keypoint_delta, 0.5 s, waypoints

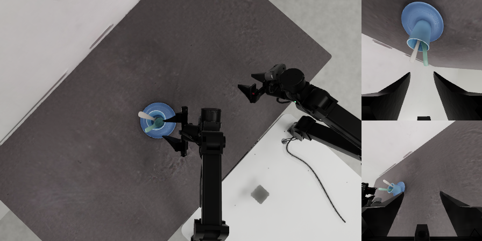R 236 903 196, -72 60 35, 68 50 53, 86. L -50 912 29, -82 55 15, -2 24 -97, 54. Camera 1092, 0 100 6, 100 0 0

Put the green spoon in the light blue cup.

R500500500497497498503502502 L545445456497500516515499526
